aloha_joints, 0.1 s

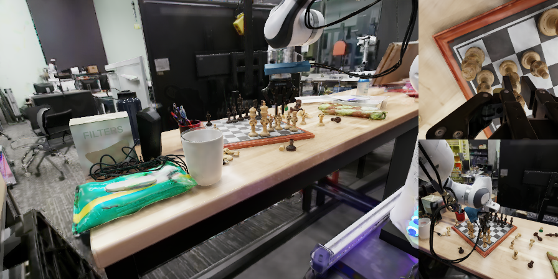R joints -8 -10 2 -143 -1 134 38, 452 -46 94, -1 -1 -100, 69 72 -2, 19. Camera -73 577 266, 82 -48 -32, -53 -85 -8
[-0.134, -0.183, 0.038, -2.492, -0.014, 2.331, 0.670, 0.21]

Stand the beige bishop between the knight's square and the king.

[-0.135, -0.235, 0.013, -2.448, 0.026, 2.239, 0.601, 0.21]
